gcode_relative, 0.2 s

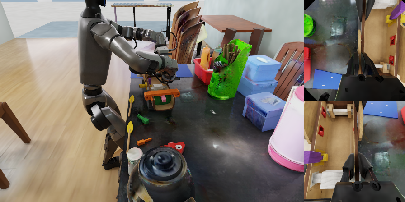R 271 -127 89, 16 66 -73, 97 -23 0, 8. L 302 -27 116, -6 -47 -88, -98 21 -4, 6. Camera -124 -886 519, 33 78 -54, 92 -39 0

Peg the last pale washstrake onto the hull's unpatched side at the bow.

T1 G91 G1 X0.0 Y0.0 Z0.0 A0.0 B0.2 C0.0 S0.0
T2 G91 G1 X-0.5 Y0.3 Z0.0 A0.0 B0.1 C0.0 S0.0
